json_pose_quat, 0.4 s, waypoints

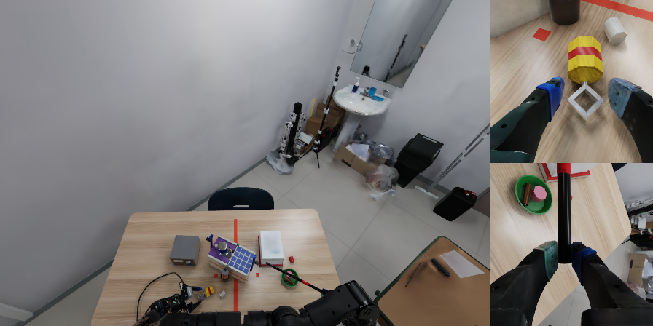R 151 -375 201, 74 35 -57, 67 -37 65, 11. L 201 163 35, 38 -82 -42, -91 -42 0, 41. Camera -86 -20 1222, 70 -3 -71, -3 -100 2
{"right": {"position": [0.151, -0.375, 0.201], "rotation": [0.108, 0.692, 0.553, 0.452], "gripper": 0.011}, "left": {"position": [0.201, 0.163, 0.035], "rotation": [0.290, 0.710, -0.455, 0.454], "gripper": 0.041}}

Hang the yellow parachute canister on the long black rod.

{"right": {"position": [0.151, -0.379, 0.203], "rotation": [0.109, 0.689, 0.558, 0.449], "gripper": 0.000}, "left": {"position": [0.201, 0.161, 0.035], "rotation": [0.290, 0.709, -0.456, 0.453], "gripper": 0.042}}
